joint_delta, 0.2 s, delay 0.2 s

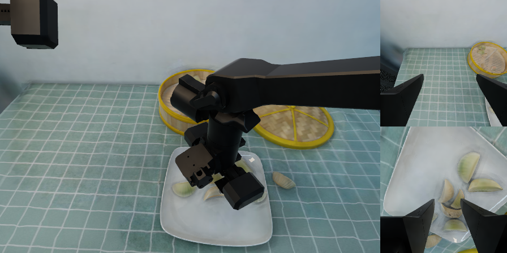R joints 45 118 90 -63 0 -73, 272 -27 71, 0 0 -100, 88 47 -1, 42. L joints -1 73 84 -52 0 0, 353 295 336, 75 0 -66, -1 -100 -1, 86. Camera 8 39 495, 71 -2 -71, -1 -100 2

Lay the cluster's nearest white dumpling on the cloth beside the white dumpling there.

R500503492512500497499
